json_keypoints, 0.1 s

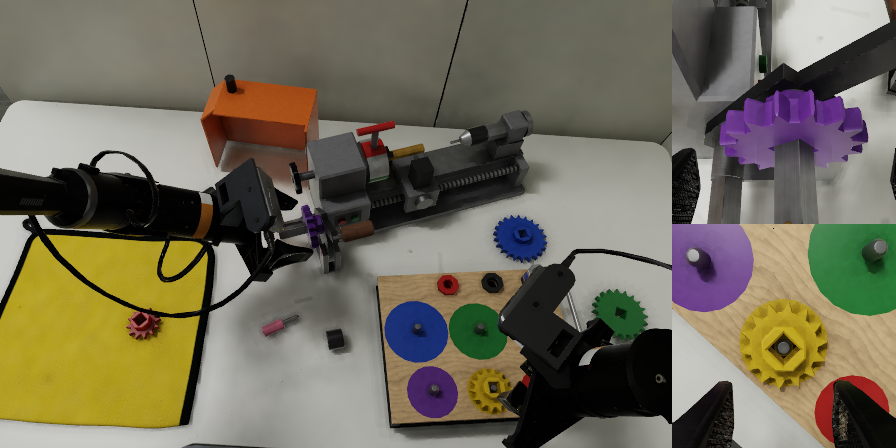R 152 -250 128, 18 22 -96, 77 -64 0, 41. L 353 24 101, 26 -77 -58, -94 -34 4, 78. Camera 6 -54 708, 51 3 -86, 6 -100 0
{"right": {"points": [130.6, -276.5, 242.8, 128.9, -230.3, 127.9, 175.6, -269.2, 127.7]}, "left": {"points": [321.2, 116.2, 170.5, 306.7, 6.7, 102.8, 398.5, 40.4, 99.2]}}

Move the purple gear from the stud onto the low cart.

{"right": {"points": [130.7, -276.4, 242.7, 128.4, -230.0, 127.8, 176.1, -269.5, 127.6]}, "left": {"points": [324.0, 106.2, 167.8, 310.1, -3.6, 100.6, 401.7, 29.5, 98.2]}}
